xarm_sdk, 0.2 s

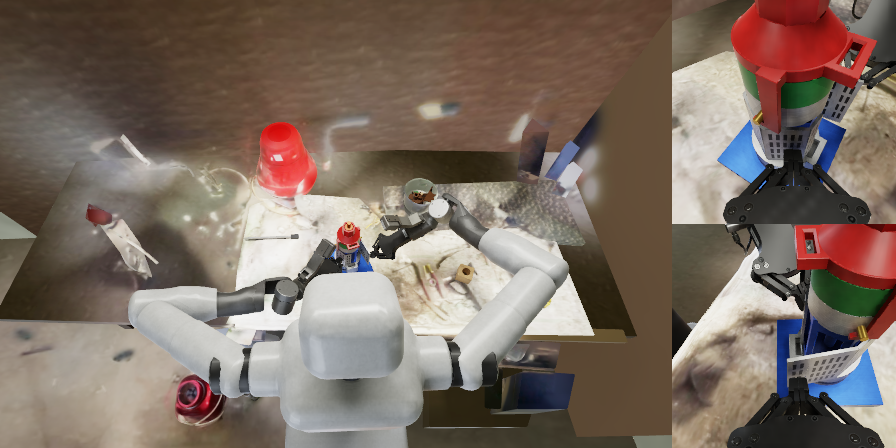R 382 -94 100, -24 78 -57, 96 29 0, 0. L 369 7 98, 64 -59 -50, -67 -74 0, 0. Camera -124 25 1135, 52 -1 -86, -3 -100 -1
right.set_servo_cartesian([382.0, -94.4, 100.3, 179.7, -55.1, 107.3])
right.set_gripper_position(0)
left.set_servo_cartesian([368.5, 7.5, 97.7, 179.6, -60.0, -42.1])
left.set_gripper_position(0)

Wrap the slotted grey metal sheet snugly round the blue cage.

right.set_servo_cartesian([371.6, -85.7, 100.4, 179.8, -54.9, 107.6])
